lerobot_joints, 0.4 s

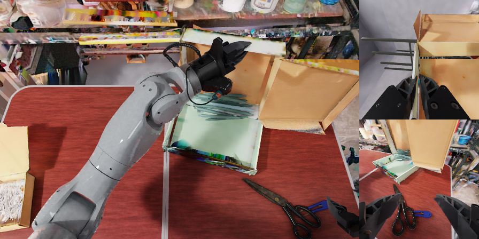R joints -130 -76 151 -121 9 28 71, 250 -416 166, 75 29 -59, 35 -94 -1, 79. L joints 50 -83 -51 -83 52 -17 -18, 567 -167 360, 54 -84 6, -1 -8 -100, 4. Camera 103 -4 835, 48 0 -88, 0 -100 0
{"right_j1.pos": -130.4, "right_j2.pos": -76.2, "right_j3.pos": 151.0, "right_j4.pos": -121.1, "right_j5.pos": 8.6, "right_j6.pos": 28.4, "right_j7.pos": 71.1, "right_grip.pos": 100, "left_j1.pos": 50.4, "left_j2.pos": -82.6, "left_j3.pos": -51.0, "left_j4.pos": -82.9, "left_j5.pos": 52.0, "left_j6.pos": -17.0, "left_j7.pos": -17.5, "left_grip.pos": 5}

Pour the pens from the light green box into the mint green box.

{"right_j1.pos": -130.4, "right_j2.pos": -76.2, "right_j3.pos": 151.0, "right_j4.pos": -121.1, "right_j5.pos": 8.6, "right_j6.pos": 28.4, "right_j7.pos": 71.1, "right_grip.pos": 100, "left_j1.pos": 58.3, "left_j2.pos": -78.0, "left_j3.pos": -48.7, "left_j4.pos": -89.6, "left_j5.pos": 61.5, "left_j6.pos": -17.0, "left_j7.pos": -3.1, "left_grip.pos": 0}
